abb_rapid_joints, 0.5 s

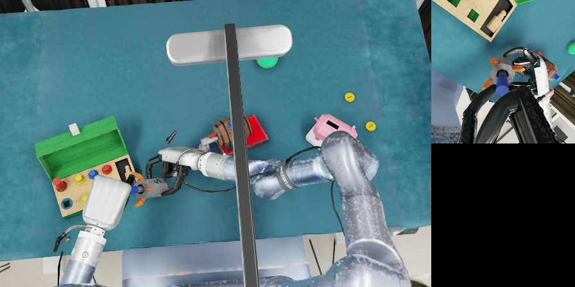R joints 73 -103 12 -70 -68 24 33, 316 137 70, -60 71 -36, 79 60 -13, 44, tips -12 90 124, -24 127 146, -25 78 85, -39 80 71, -56 81 63. L joints -8 -83 2 -107 101 80 51, 288 197 151, 26 -56 -78, 75 -39 53, 17, tips 29 95 117, 53 114 139, 40 78 77, 54 79 64, 69 81 54. Camera -60 29 1331, 35 -3 -94, -9 -100 0
T_ROB_R: MoveAbsJ [73.1,-103.1,12.3,-70.3,-68.4,24.0,32.9], vmax, fine, tool0;
T_ROB_R: g_MoveTo 43.6;
T_ROB_R: Set_thumb [-11.6,90.3,124.1];
T_ROB_R: Set_index [-24.1,126.5,145.8];
T_ROB_R: Set_middle [-24.5,78.0,84.7];
T_ROB_R: Set_ring [-39.0,79.9,70.7];
T_ROB_R: Set_little [-56.3,80.7,62.9];
T_ROB_L: MoveAbsJ [-7.5,-83.2,1.6,-106.8,101.5,80.4,51.0], vmax, fine, tool0;
T_ROB_L: g_MoveTo 16.7;
T_ROB_L: Set_thumb [29.3,94.9,116.9];
T_ROB_L: Set_index [53.5,113.7,138.5];
T_ROB_L: Set_middle [40.0,78.0,77.0];
T_ROB_L: Set_ring [53.9,78.9,64.4];
T_ROB_L: Set_little [69.1,81.3,53.7];

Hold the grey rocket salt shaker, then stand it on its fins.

T_ROB_R: MoveAbsJ [73.2,-103.4,12.5,-70.6,-68.8,24.0,33.1], vmax, fine, tool0;
T_ROB_R: g_MoveTo 0.0;
T_ROB_R: Set_thumb [-11.6,90.2,124.3];
T_ROB_R: Set_index [-24.1,125.9,145.7];
T_ROB_R: Set_middle [-24.5,78.0,84.6];
T_ROB_L: MoveAbsJ [-6.5,-72.1,3.4,-114.0,102.4,80.2,52.1], vmax, fine, tool0;
T_ROB_L: g_MoveTo 0.0;
T_ROB_L: Set_thumb [29.5,94.7,117.3];
T_ROB_L: Set_index [53.4,113.5,138.5];
T_ROB_L: Set_middle [39.9,78.1,76.8];
